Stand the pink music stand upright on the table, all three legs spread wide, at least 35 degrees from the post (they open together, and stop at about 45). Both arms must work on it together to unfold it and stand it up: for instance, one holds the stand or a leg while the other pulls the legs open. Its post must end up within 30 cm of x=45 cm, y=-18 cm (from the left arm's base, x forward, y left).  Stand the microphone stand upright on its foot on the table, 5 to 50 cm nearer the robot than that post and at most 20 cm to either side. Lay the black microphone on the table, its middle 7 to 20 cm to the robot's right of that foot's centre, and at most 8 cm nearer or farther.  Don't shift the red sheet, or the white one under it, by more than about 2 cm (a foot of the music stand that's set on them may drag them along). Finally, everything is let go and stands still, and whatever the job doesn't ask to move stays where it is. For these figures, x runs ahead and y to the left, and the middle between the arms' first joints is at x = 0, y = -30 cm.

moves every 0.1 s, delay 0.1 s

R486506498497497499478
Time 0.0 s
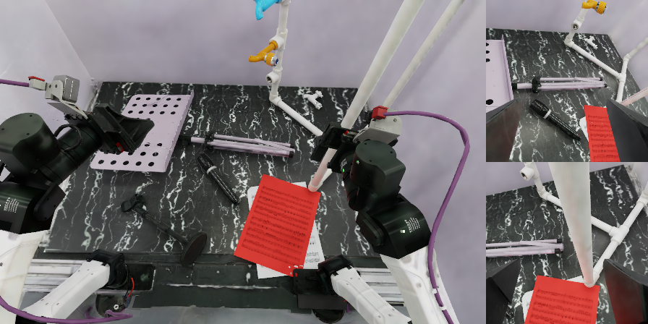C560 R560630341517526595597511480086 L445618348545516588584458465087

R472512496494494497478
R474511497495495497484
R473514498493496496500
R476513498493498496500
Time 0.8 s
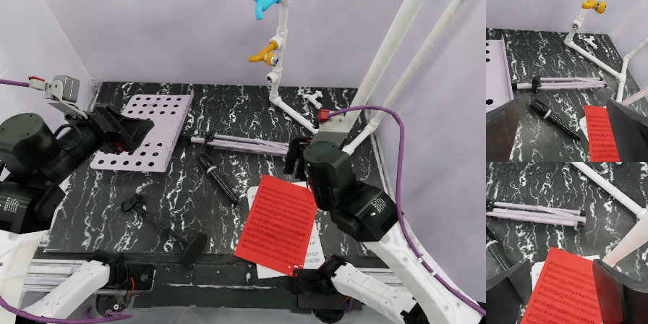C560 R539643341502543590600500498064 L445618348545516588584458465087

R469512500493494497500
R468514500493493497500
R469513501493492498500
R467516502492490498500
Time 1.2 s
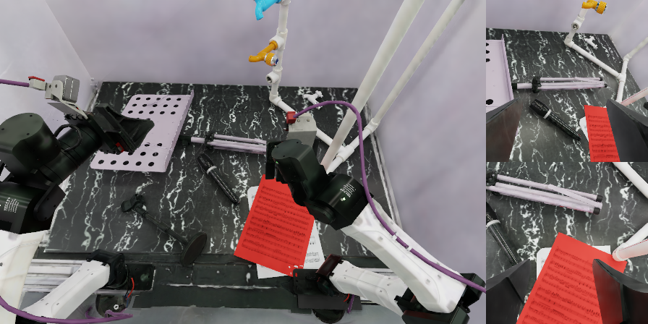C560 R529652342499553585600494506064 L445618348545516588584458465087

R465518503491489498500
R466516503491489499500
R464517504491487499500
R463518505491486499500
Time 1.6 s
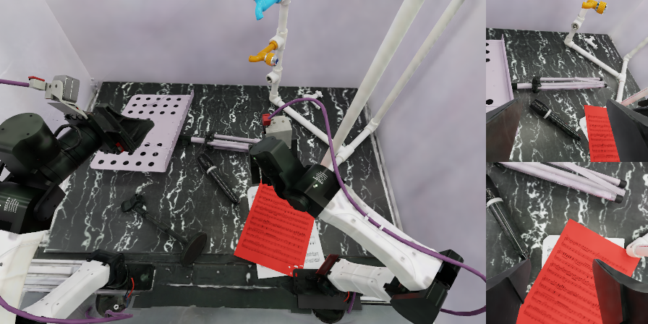C560 R521662343495564577598491515064 L445618348545516588584458465087

R466514506493486499500
R464516507493485499500
R463516508493485499500
R464513509494486500500
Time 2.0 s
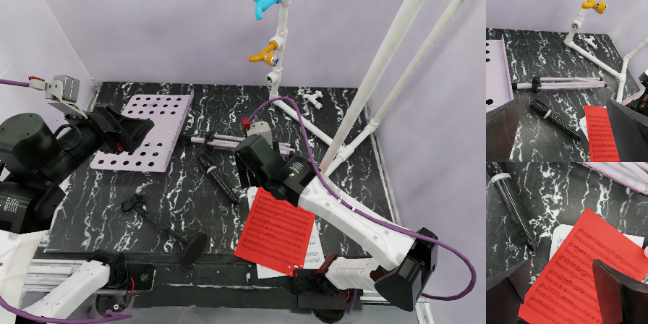C560 R513673344490574567596489527064 L445618348545516588584458465087

R463515510493485500500
R462517510493485500500
R464514510494486500500
R465515510494486499500
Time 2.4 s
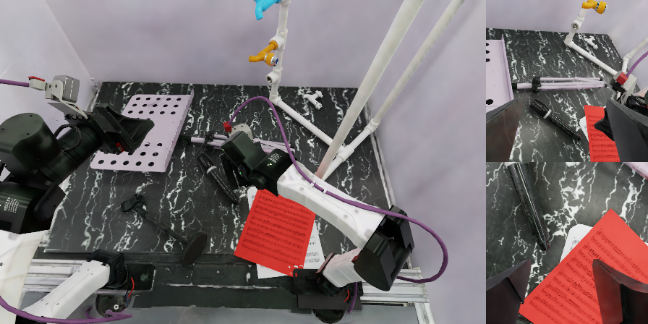C560 R504683346485582556591490539064 L445618348545516588584458465087

R469512510494487500500
R470509509495488500500
R474507508496489500500
R480502506498491501500
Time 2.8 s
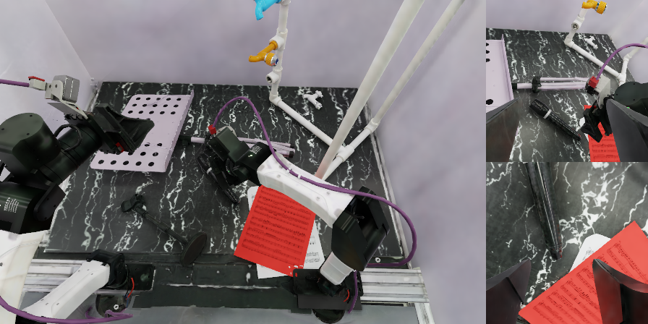C560 R497690348483587547587491548064 L445618348545516588584458465087

R484500505498492501500
R486498505499493501500
R486498506499493501500
R487499505499494500500
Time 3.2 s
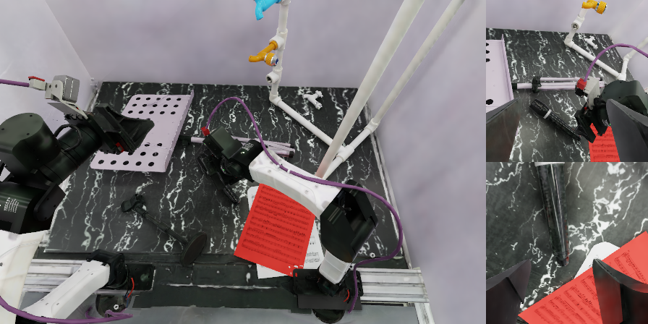C560 R494693348481588543585493553064 L445618348545516588584458465087

R488500504499494500500
R489499504499495499500
R490499504499495499500
R491497504500495500500
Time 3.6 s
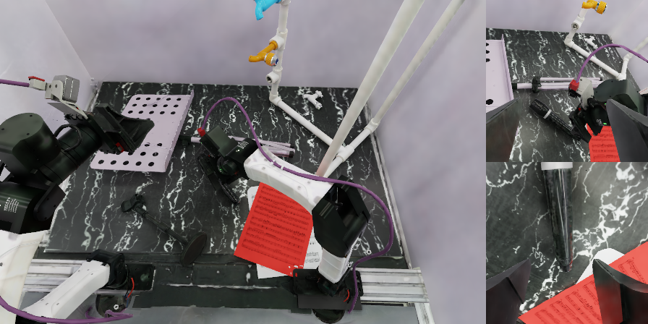C560 R492695349480589540583493555064 L445618348545516588584458465087

R493495502500496500500
R495493502501496500500
R495492502501497500500
R495493502501497500500
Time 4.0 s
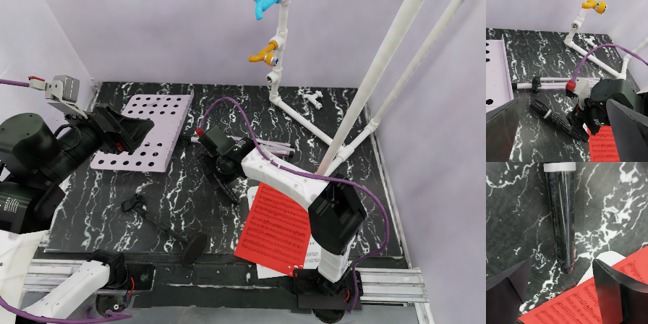C560 R491696349480590539582494556064 L445618348545516588584458465087

R495493502501497501500
R496494502
R498497500
R499498500
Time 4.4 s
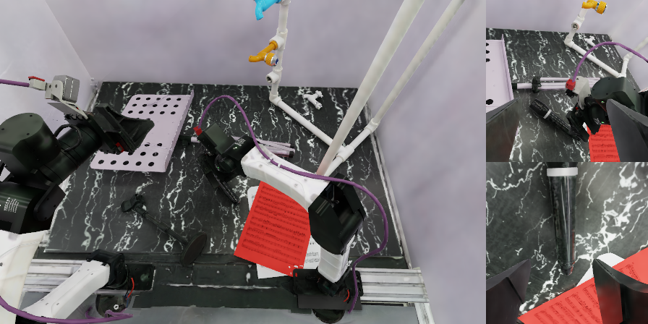C560 R490694350479589540581494558064 L445618348545516588584458465087

hold
hold
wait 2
R495513505499500499500
R491527510497500497500
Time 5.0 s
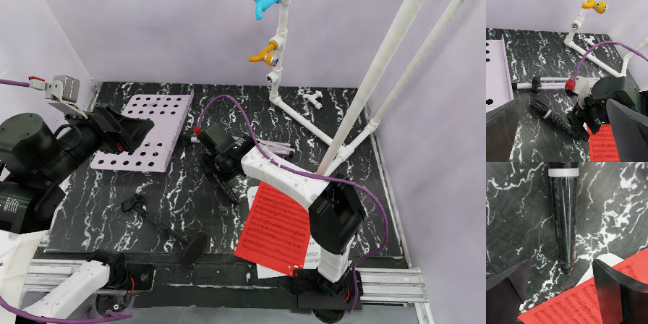C560 R490694350479589539581494558064 L445618348545516588584458465087

R487539515496500496500
R486545517496500496500
R489532515
R489522514500500501500
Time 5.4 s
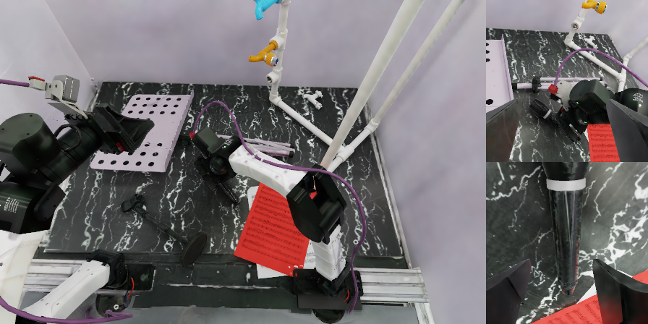C560 R487708353485593533580492560064 L445618348545516588584458465087

R488516515
R487518516501500503500
R489523515
R494518512
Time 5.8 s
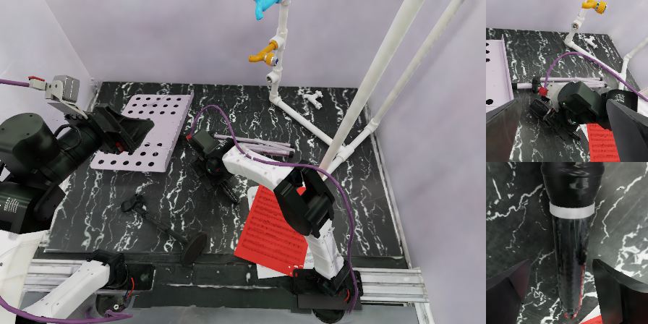C560 R484713355484593532579493560064 L445618348545516588584458465087

R497509509
R498500509502501502460
R498497509502501502460
R499498508502501502460
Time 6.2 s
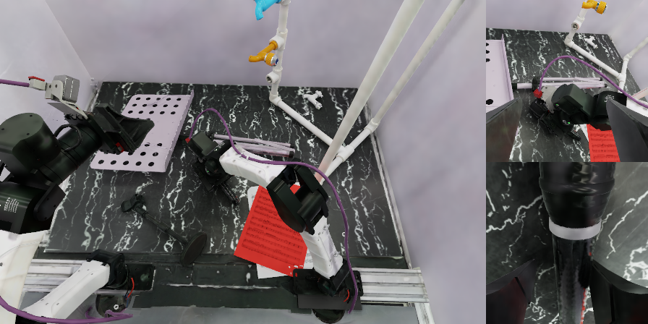C560 R483717356484594531579493561032 L445618348545516588584458465087

R499498507502501502469
R500499506501501501469
R500500504501501501469
R498487496
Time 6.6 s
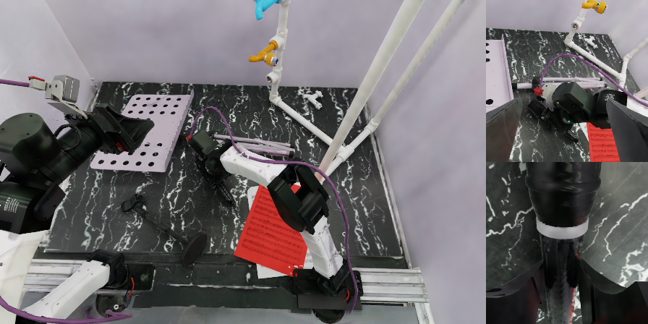C560 R483717357484593532580493560032 L445618348545516588584458465087

R496473489
R493469475500503500490
R491467464501505500490
R489467455501506501490
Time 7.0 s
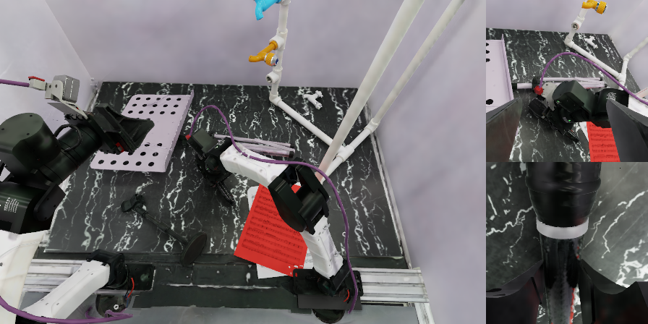C560 R482714355484594532580493559032 L445618348545516588584458465087

R489473450501508501490
R495483448501510500490
R502494453500511498490
R506510464500510497490
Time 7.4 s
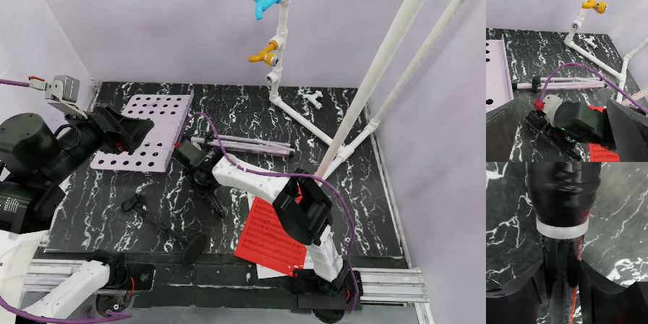C560 R475709341483593533582495557032 L445618348545516588584458465087

R507520475500509497490
R508522487501507498490
R506519494502506500490
R503512497503504500490
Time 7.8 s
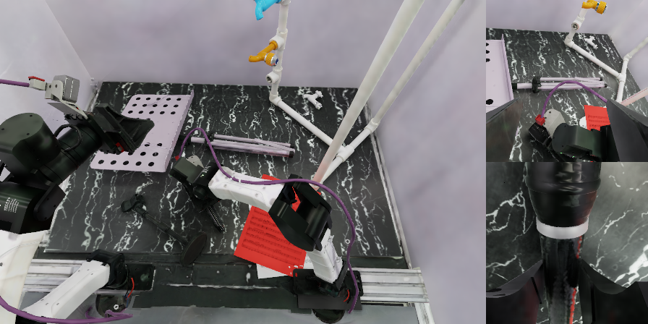C560 R476715335486594532584494554032 L445618348545516588584458465087

R503508497502504500490
R503504496502503499525
R505504495501503498525
R507505494501502497523
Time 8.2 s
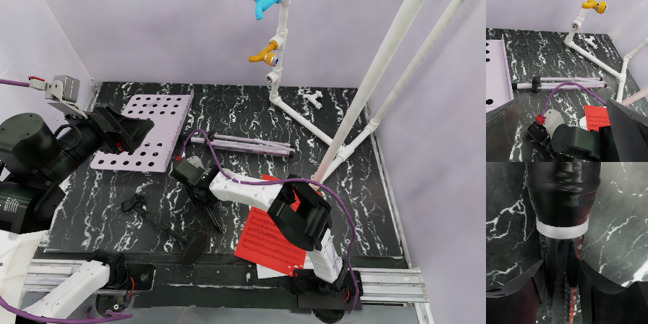C560 R475715336484593534585495553054 L445618348545516588584458465087

R507505493501502497500
R507505494500502497500
R505502495
R502499498
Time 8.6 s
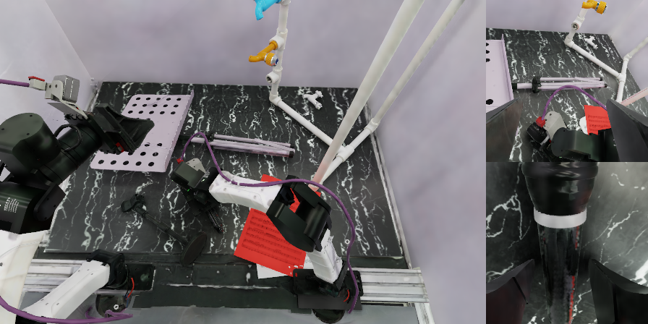C560 R477717335487593534585493552056 L445618348545516588584458465087

R506485495 L501512509496500503460
R508472490 L501525518492499506460
R509469489 L501528519491499507471
R512460491502498502500 L501534522489498509500
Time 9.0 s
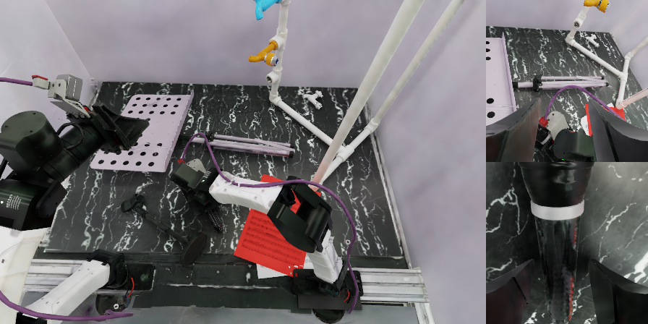C560 R478714333488593534586492551056 L445622351544520588585458467047

R517457494504497504500 L501538524487498510500
R523456495504496504500 L501539524487499511500
R520466497503496502500 L500530519490499509500
R524471504505494503500 L499528519491499510500
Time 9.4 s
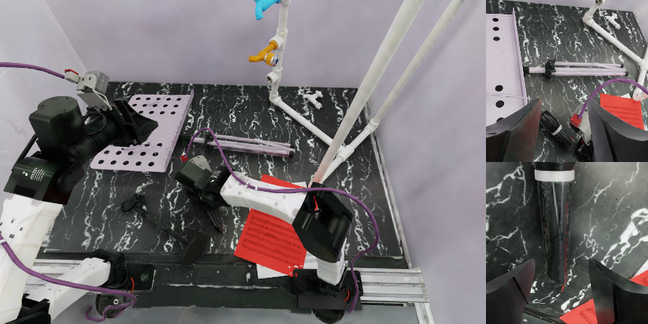C560 R482701330482591538586495551056 L446636359539538584589462475047

R530478508507492503500 L500525520492499510500
R539478511509490504500 L501528524491500511500
R527477514509491506500 L501521520493500509500
R520472517510489509500 L500522520492499509500
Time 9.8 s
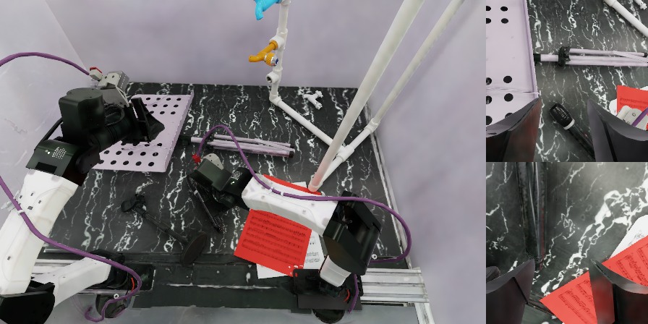C560 R494696331480588542584493554056 L446647365535551579593468480047

R518474516511487510500 L500521520492499509500
R526476515511486509500 L501524526491499510500
R520479513509488508500 L500521521493500509500
R512477513509488508500 L500524520492500509500
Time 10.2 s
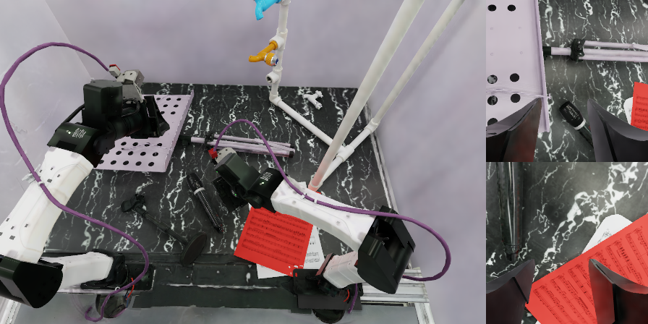C560 R503690334471582549581493559056 L447657372529562573595474484047

R507481511508488508500 L500523520492500510500
R512485510507488507500 L502525525491500510500
R509487508506490506500 L501521520492500509500
R502488507505492505500 L500525519490499509500
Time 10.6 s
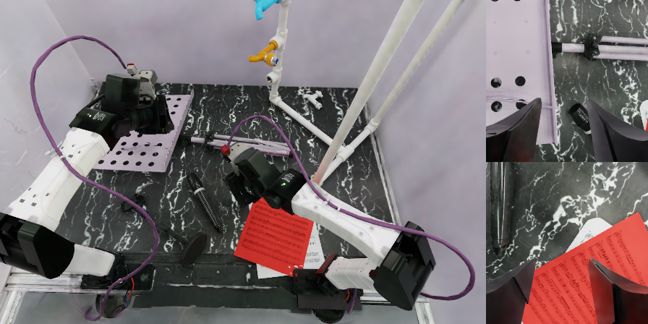C560 R508686337465578552578493563056 L448666378523571566597480487047

R494491504503492504500 L499522518491499509500
R493495503502493503500 L501520521492500509500
R494496503501494503500 L500523517492500509500
R493496503502495503500 L499517510493500507500
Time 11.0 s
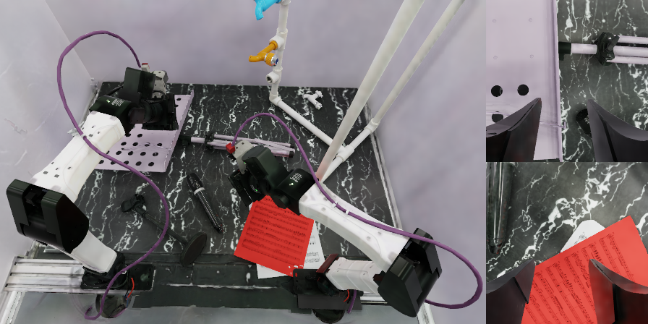C560 R508685337462577552576493565056 L448675384517579559599487489047

R493496503502495502500 L499511508495500506500
R495497503502496502500 L499506508496500505500
R497498502 L500505508497501505500
R498499502 L500507507496501504500
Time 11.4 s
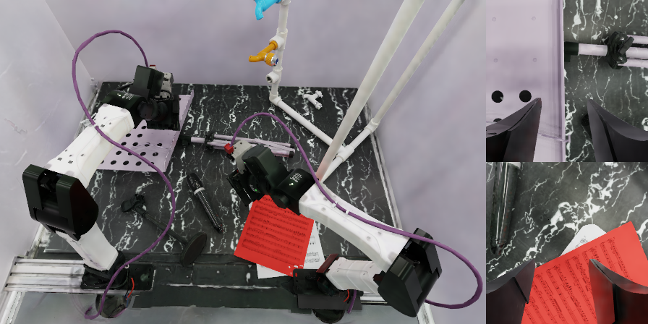C560 R507684338459575552573493568056 L448678387513582555599491491047

L500508505496501504500
L501506505497501504500
L500505505497500504500
L501505505497500504500
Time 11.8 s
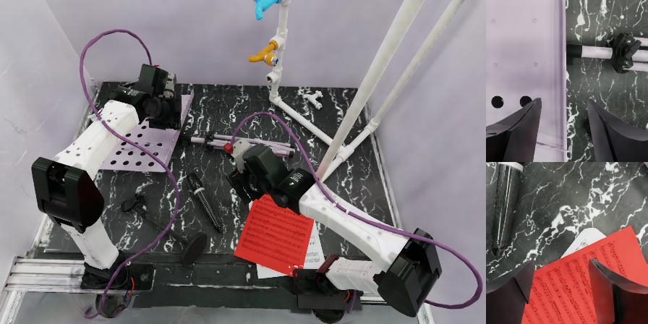C560 R506683338458574552573493568056 L448682389511584553599493491047

L501503504498501503500
L500501502498501502500
hold
L500498500
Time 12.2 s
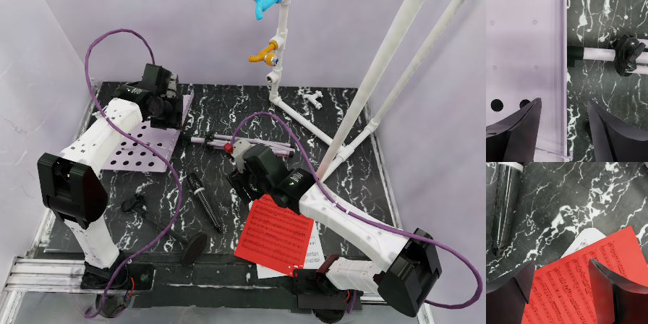C560 R506683338458574552573493568056 L448683389510585551599494491047

L500498500
hold
hold
hold
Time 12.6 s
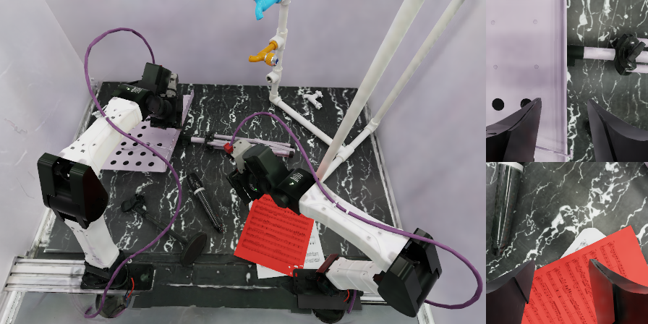C560 R506683338458574552573493568056 L448682390510586551599494491047

hold
hold
hold
hold
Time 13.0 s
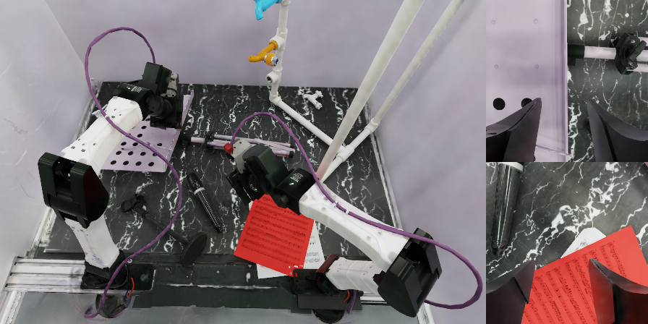C560 R506683338458574552573493568056 L448683389509586550599495490047

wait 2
L501509508500500500494
L502519515500500501494
L503529522
L504534526
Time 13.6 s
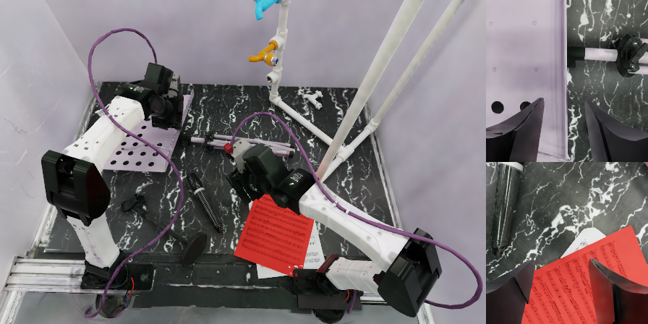C560 R506683338458574552573493568056 L448687391508587548599496490041

L504528526
L503520525504500499500
L502514523505500499500
L502512522505500499500
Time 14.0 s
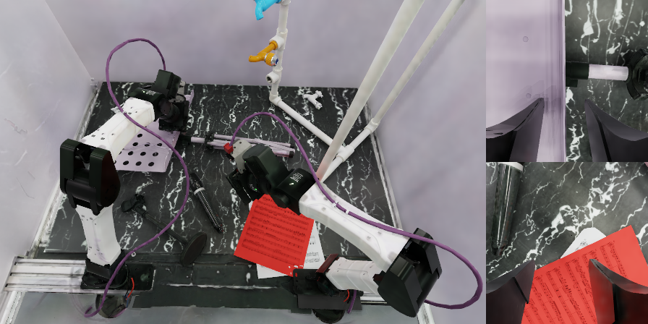C560 R506683338458574552573493568056 L450698396507588546599497490041

L502507518505500499500
L501502514505499499500
L500498510504499499460
L499498507503499499460
